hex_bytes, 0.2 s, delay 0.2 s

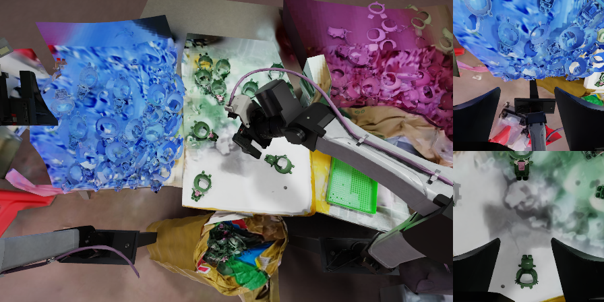R 70 573 246, -54 80 25, 42 0 91, 82. L -430 394 216, 0 90 44, 100 0 -1, 87. Camera 705, 0 94 34, 100 0 0

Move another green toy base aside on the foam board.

8F87F28DE7F487C7F30B4800800800800800800000
